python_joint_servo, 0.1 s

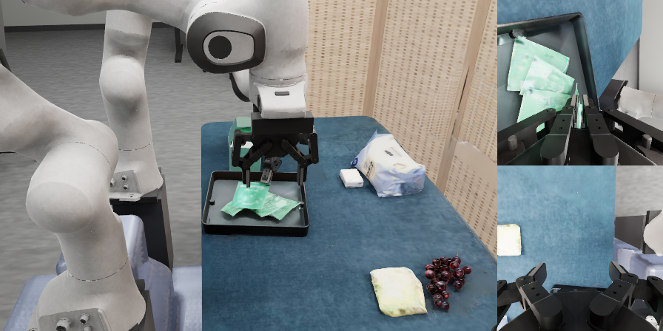R joints -1 -40 1 -154 1 114 45, 330 -251 303, 0 1 -100, -100 2 0, 85. L joints 7 15 -7 -140 -48 116 19, 366 105 98, -35 -70 -63, -28 -56 78, 7. Camera 225 -927 722, 8 87 -49, 100 -9 -1
right.servo_j([-0.020, -0.700, 0.013, -2.691, 0.018, 1.983, 0.789])
right.gripper.move(0.085)
left.servo_j([0.127, 0.254, -0.125, -2.448, -0.840, 2.022, 0.332])
left.gripper.move(0.007)

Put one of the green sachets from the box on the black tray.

left.servo_j([0.127, 0.264, -0.126, -2.445, -0.844, 2.029, 0.340])
left.gripper.move(0.000)
